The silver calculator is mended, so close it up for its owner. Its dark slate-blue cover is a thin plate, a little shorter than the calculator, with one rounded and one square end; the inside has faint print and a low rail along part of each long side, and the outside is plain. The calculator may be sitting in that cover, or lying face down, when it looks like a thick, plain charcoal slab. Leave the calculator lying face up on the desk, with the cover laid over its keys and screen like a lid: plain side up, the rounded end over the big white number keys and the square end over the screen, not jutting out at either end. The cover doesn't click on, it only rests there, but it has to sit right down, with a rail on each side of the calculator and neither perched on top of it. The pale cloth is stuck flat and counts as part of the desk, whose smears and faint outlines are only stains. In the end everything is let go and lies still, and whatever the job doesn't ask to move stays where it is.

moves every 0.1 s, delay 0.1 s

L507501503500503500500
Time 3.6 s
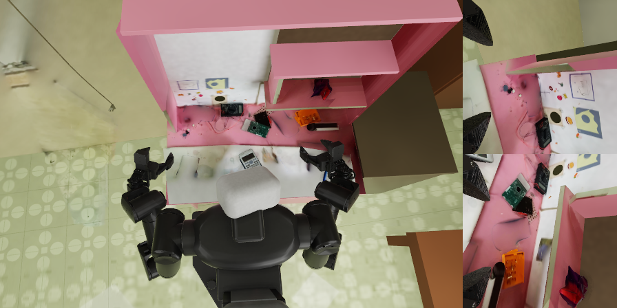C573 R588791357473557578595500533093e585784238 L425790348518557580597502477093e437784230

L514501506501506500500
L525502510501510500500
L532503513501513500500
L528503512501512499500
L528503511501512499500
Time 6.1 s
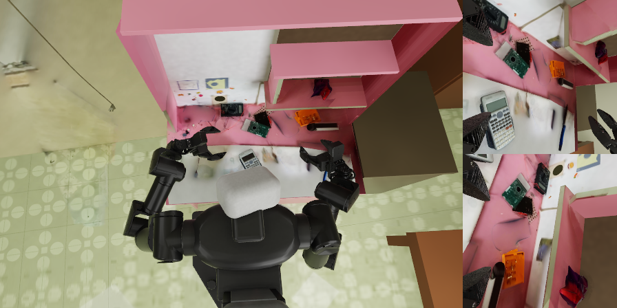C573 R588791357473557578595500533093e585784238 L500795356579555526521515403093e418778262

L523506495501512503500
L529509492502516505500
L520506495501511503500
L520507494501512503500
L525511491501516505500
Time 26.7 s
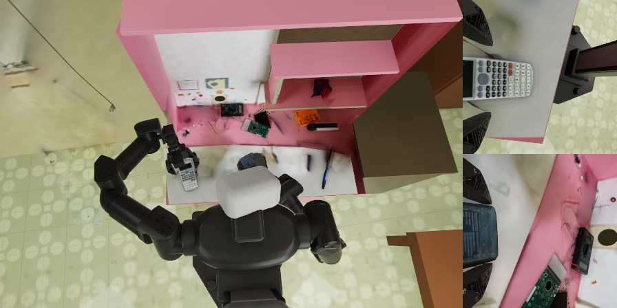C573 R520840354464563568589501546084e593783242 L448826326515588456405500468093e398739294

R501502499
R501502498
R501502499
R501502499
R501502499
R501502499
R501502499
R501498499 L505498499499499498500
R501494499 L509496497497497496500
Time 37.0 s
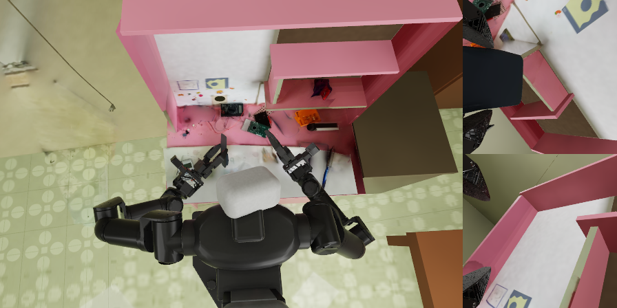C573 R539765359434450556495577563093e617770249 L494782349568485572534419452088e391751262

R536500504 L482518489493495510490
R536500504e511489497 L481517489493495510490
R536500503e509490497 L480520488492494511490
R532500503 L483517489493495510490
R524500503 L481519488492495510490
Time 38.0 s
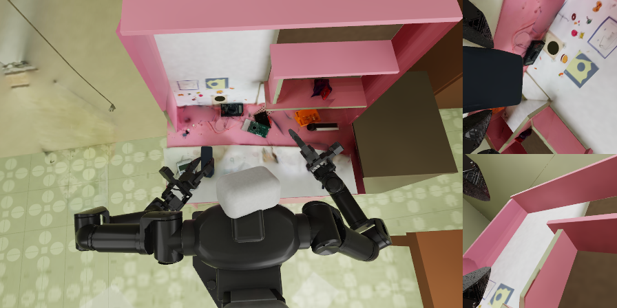C573 R561765360434450556496577563093e625762248 L473800340548528583571433481088e383737254

L485515489494496509490
L478522487492493512490
L484516489494495508490
L486515489494496508490
L478521487491494512490
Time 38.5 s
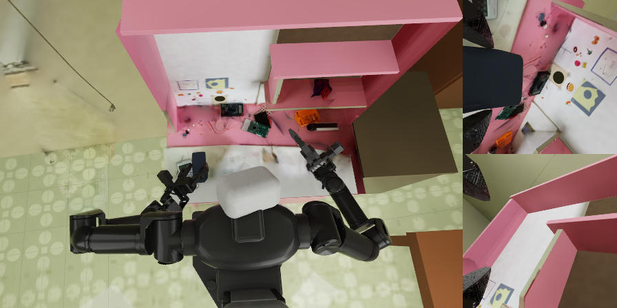C573 R562765360434450556495577563093e625762248 L465807337536542583582443493088e382733253

L484516490493496509490
L485515490494496509490
L478520487492494512490
L485514490494496508490
L485514490494496509490
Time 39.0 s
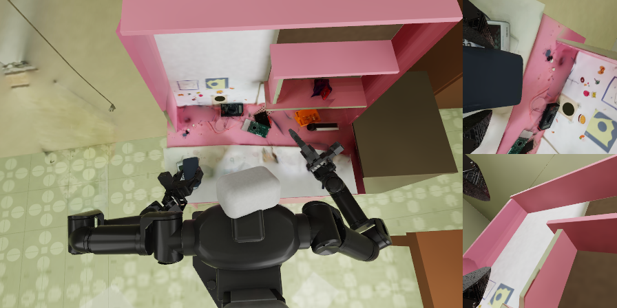C573 R562765360434450556495577563093e625762248 L455816332518557580591460508088e382732252

L478520488492493513490
L486514492495496508490
L488513493495496507490
L481517491493495510490
L486513493494496509490
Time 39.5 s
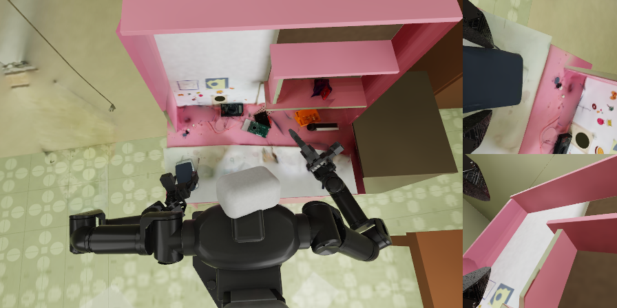C573 R562765360434450556495577563093e625762248 L444825327498568573596480521088e382733253

L487510495496496507490e502508497
L489510496497497506490e503509497
L490511494496497506490
L492508496497498505490
L495506497498498503490
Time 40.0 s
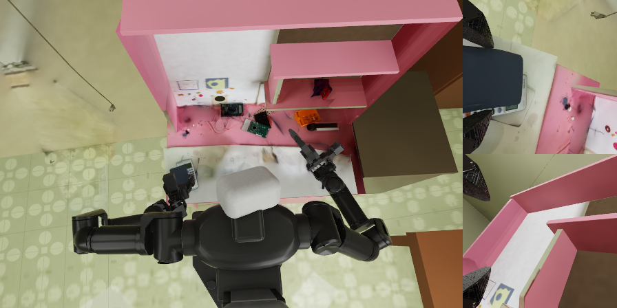C573 R562765360434450556495577563093e625762248 L438829325486572568596493528088e383737253

L495505498498498503490
L497504498498499502490
L497503499499499502490
L496504499499499502490
L496504499499499502490
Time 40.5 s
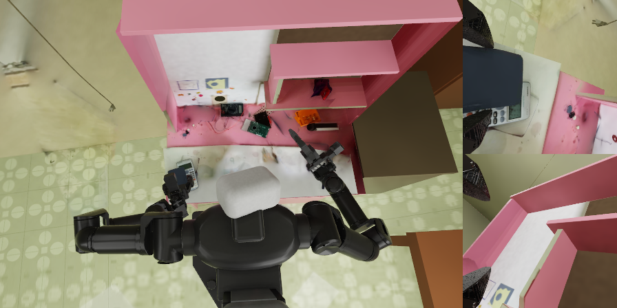C573 R562765360434450556495577563093e625762248 L436831323481573566595497530088e383738253

L495504498498499503490
L498502499
hold
hold
hold
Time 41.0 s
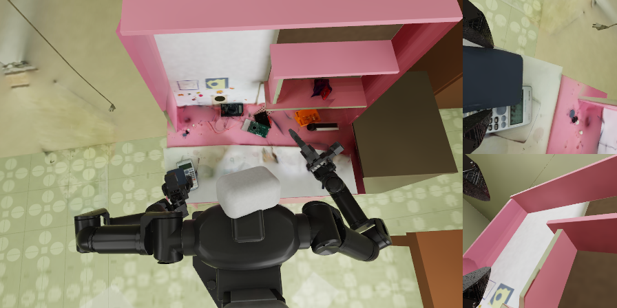C573 R562765360434450556495577563093e625762248 L435832323479574564595500531088e384740254

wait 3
L504501504
L507502508
L514502517502500500490
L517502521
L514501516
L510502513
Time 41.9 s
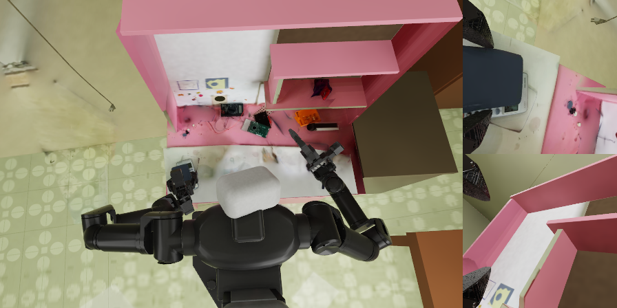C573 R562765360434450556495577563093e625762248 L441833330479573565595500531088e387746256

L509504511
L510503512501500500490
L507502509
L504505505
L502506503
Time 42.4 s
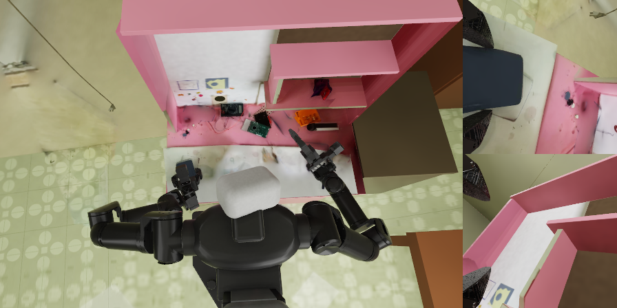C573 R562765360434450556495577563093e625762248 L445835334478572566595500531088e390751259

L501506502
L501504501
L501504500
L501506500
L501506499e502504494
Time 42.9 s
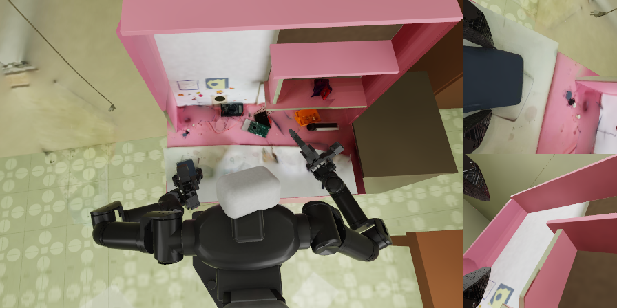C573 R562765360434450556495577563093e625762248 L445837335478572566595500531088e391753259

L500505498e502504494
L500504498
L500502499
hold
hold
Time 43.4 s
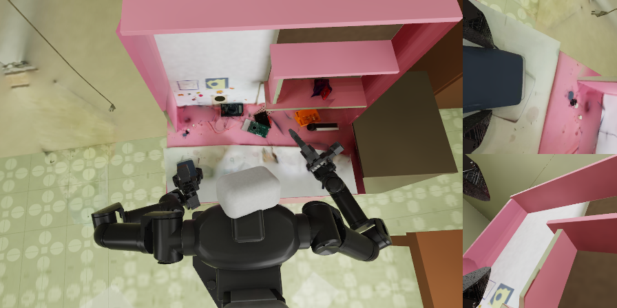C573 R562765360434450556495577563093e625762248 L446838334478572566595500531088e391754258

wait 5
L500500500501500500514
L500500500501500500506
L500501499500500500505
hold
hold
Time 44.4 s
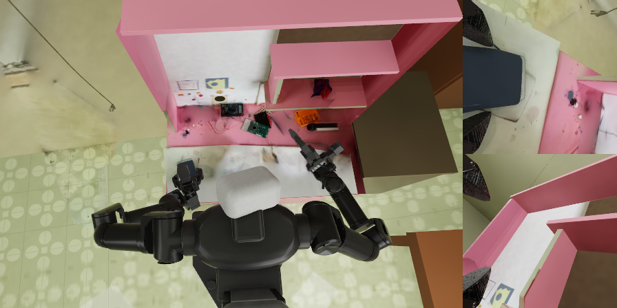C573 R562765360434450556495577563093e625762248 L445838334478572566595500531092e391753258

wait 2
L500497500
L500493500
L497485500
L494478501
L483472503501499500500
L473469503500498499500
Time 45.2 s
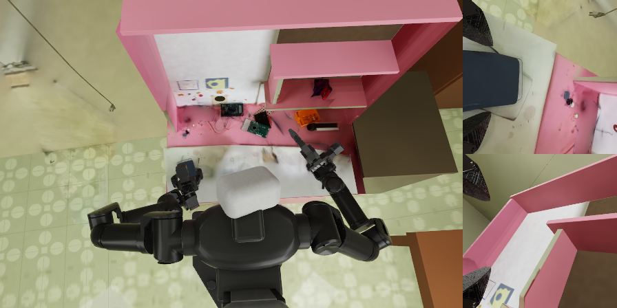C573 R562765360434450556495577563093e625762248 L444832333479572566595499531092e388747257

L464467504
L461465506502500501500
L469472505502501502500
L479479504
L491489503
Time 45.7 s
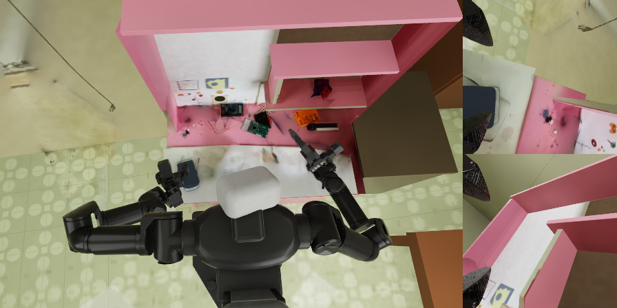C573 R562765360434450556495577563093e625762248 L429819335479572566595499531092e381729254

L496494503
L499497502
L499497502
L499497502
L499498502
L499498502
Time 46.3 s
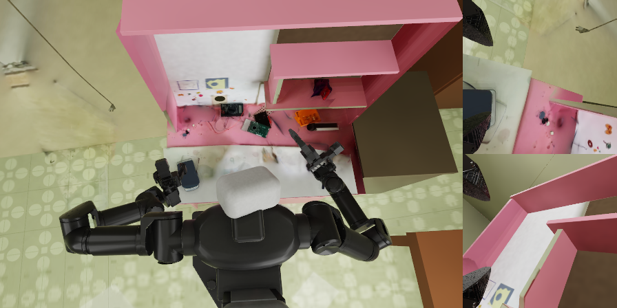C573 R562765360434450556495577563093e625762248 L428818335479572566595499531092e380727254

hold
hold
hold
hold
hold
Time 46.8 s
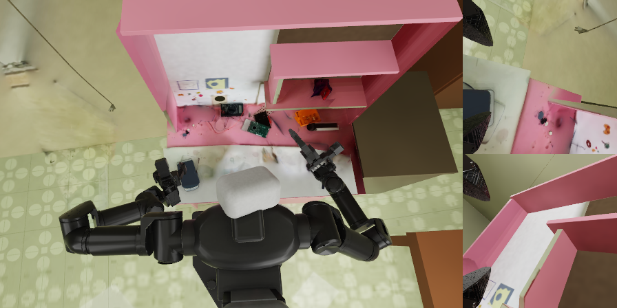C573 R562765360434450556495577563093e625762248 L428817336478572566595499532092e380726254

hold
hold
hold
hold
hold
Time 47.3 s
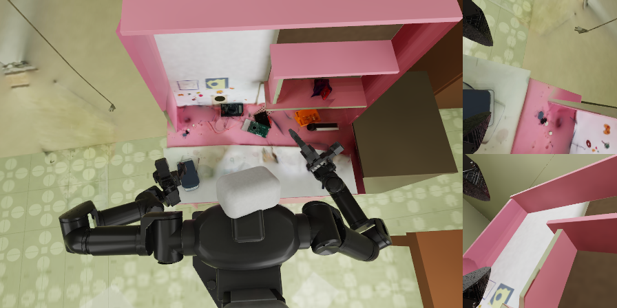C573 R562765360434450556495577563093e625762248 L428817336478572566595499532092e380726254

hold
hold
hold
hold
hold
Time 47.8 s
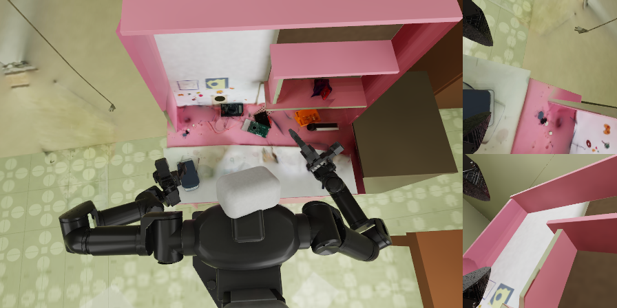C573 R562765360434450556495577563093e625762248 L428817336478572566595499531092e380726254

done
